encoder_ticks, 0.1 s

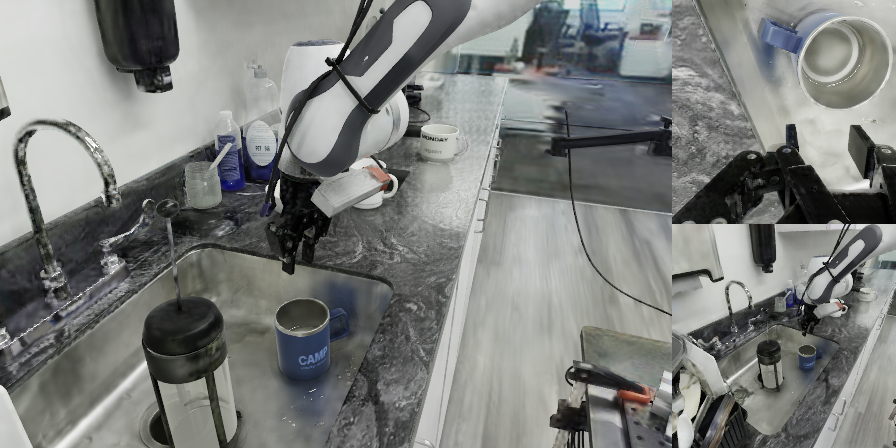R joints 0 28 -9 -111 8 146 2, 648 -95 184, 12 -1 -99, 30 95 2, 42. Camera 339 523 601, 33 -83 -45, -93 -37 0
2052,2371,1945,785,2138,3711,2075,42

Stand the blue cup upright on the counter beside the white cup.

2102,2365,1931,752,2113,3736,2141,42
